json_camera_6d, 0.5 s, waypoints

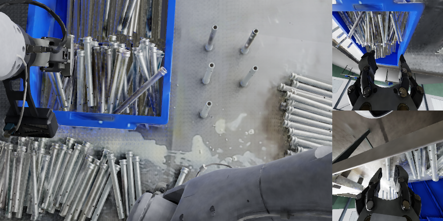R 9 178 935, 5 4 100, -91 -41 6, 33. L -188 -86 766, 15 -5 99, -99 -4 15, 60. Camera 968, 0 -16 -99
{"right": {"position": [0.009, 0.178, 0.935], "rotation": [-0.417, 0.909, -0.020, -0.908, -0.415, 0.059], "gripper": 0.033}, "left": {"position": [-0.188, -0.086, 0.766], "rotation": [-0.032, 0.998, 0.054, -0.988, -0.040, 0.147], "gripper": 0.060}}

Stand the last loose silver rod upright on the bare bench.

{"right": {"position": [0.009, 0.178, 0.939], "rotation": [-0.416, 0.909, -0.018, -0.908, -0.414, 0.058], "gripper": 0.000}, "left": {"position": [-0.188, -0.086, 0.766], "rotation": [-0.033, 0.998, 0.053, -0.988, -0.041, 0.147], "gripper": 0.060}}
